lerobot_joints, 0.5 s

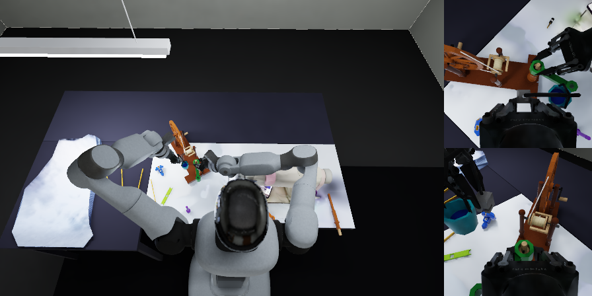R joints 11 75 -74 101 100 -24 36, 458 203 166, 41 58 -70, 80 -59 -2, 33. L joints 94 52 -25 -111 -99 21 25, 432 288 241, 21 -24 -95, -76 -65 0, 24. Camera -170 42 1427, 50 1 -87, 1 -100 0
{"right_j1.pos": 10.7, "right_j2.pos": 74.9, "right_j3.pos": -73.8, "right_j4.pos": 100.8, "right_j5.pos": 100.0, "right_j6.pos": -23.7, "right_j7.pos": 35.6, "right_grip.pos": 32, "left_j1.pos": 94.0, "left_j2.pos": 51.7, "left_j3.pos": -25.1, "left_j4.pos": -111.1, "left_j5.pos": -98.9, "left_j6.pos": 20.9, "left_j7.pos": 24.9, "left_grip.pos": 23}

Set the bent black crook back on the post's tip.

{"right_j1.pos": 11.1, "right_j2.pos": 75.3, "right_j3.pos": -75.4, "right_j4.pos": 100.2, "right_j5.pos": 100.0, "right_j6.pos": -22.2, "right_j7.pos": 35.0, "right_grip.pos": 0, "left_j1.pos": 94.0, "left_j2.pos": 51.7, "left_j3.pos": -25.1, "left_j4.pos": -111.1, "left_j5.pos": -98.9, "left_j6.pos": 20.9, "left_j7.pos": 24.9, "left_grip.pos": 0}
